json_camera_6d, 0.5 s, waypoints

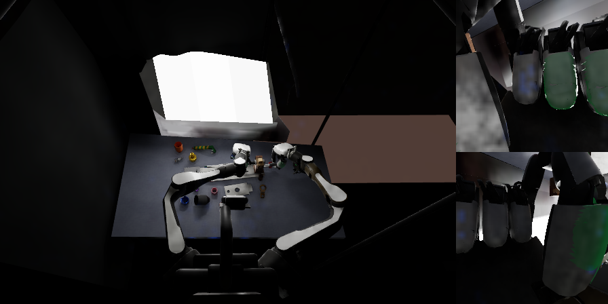R 258 65 1394, -63 56 54, 19 79 -59, 14, tips 30 93 68, 32 53 72, 19 75 5, 35 73 -7, 50 72 -24. L 80 65 1394, 47 45 75, -7 -83 55, 18, tips 39 -99 65, 37 -56 68, 19 -76 8, 34 -74 -5, 46 -74 -24. Camera 1294, 1 -54 -84
{"right": {"position": [0.258, 0.065, 1.394], "rotation": [0.754, 0.263, 0.601, 0.193, 0.786, -0.587], "gripper": 0.014, "thumb": [0.030, 0.093, 0.068], "index": [0.032, 0.053, 0.072], "middle": [0.019, 0.075, 0.005], "ring": [0.035, 0.073, -0.007], "little": [0.050, 0.072, -0.024]}, "left": {"position": [0.080, 0.065, 1.394], "rotation": [-0.877, 0.312, 0.365, -0.069, -0.834, 0.547], "gripper": 0.018, "thumb": [0.039, -0.099, 0.065], "index": [0.037, -0.056, 0.068], "middle": [0.019, -0.076, 0.008], "ring": [0.034, -0.074, -0.005], "little": [0.046, -0.074, -0.024]}}

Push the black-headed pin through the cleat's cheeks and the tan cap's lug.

{"right": {"position": [0.256, 0.070, 1.395], "rotation": [0.757, 0.256, 0.601, 0.202, 0.783, -0.588], "gripper": 0.000, "thumb": [0.030, 0.094, 0.068], "index": [0.032, 0.053, 0.072], "middle": [0.019, 0.075, 0.005], "ring": [0.035, 0.073, -0.007], "little": [0.050, 0.072, -0.024]}, "left": {"position": [0.079, 0.065, 1.394], "rotation": [-0.875, 0.311, 0.370, -0.065, -0.835, 0.547], "gripper": 0.000, "thumb": [0.039, -0.099, 0.065], "index": [0.037, -0.055, 0.068], "middle": [0.019, -0.076, 0.008], "ring": [0.034, -0.074, -0.005], "little": [0.046, -0.074, -0.024]}}
